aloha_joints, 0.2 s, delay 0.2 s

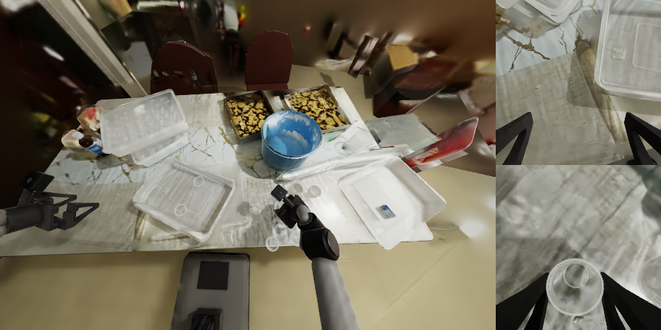R joints 10 54 6 -105 1 32 -58, 476 -365 40, 31 35 -89, 73 -68 -1, 47. L joints 15 39 24 -146 31 89 -18, 452 285 187, 51 -14 -85, -26 -97 0, 89. Torso joints 669. Base. Camera 371 -246 621, 45 3 -89, 2 -100 -2
[0.261, 0.682, 0.417, -2.551, 0.532, 1.555, -0.323, 0.99, 0.175, 0.951, 0.110, -1.836, 0.014, 0.555, -1.019, 0.52, 0.669, 0.000, 0.000, 0.000]

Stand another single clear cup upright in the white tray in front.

[0.261, 0.682, 0.417, -2.551, 0.532, 1.555, -0.323, 1.00, 0.205, 1.003, 0.173, -1.947, 0.067, 0.628, -1.036, 0.50, 0.669, 0.000, 0.000, 0.000]
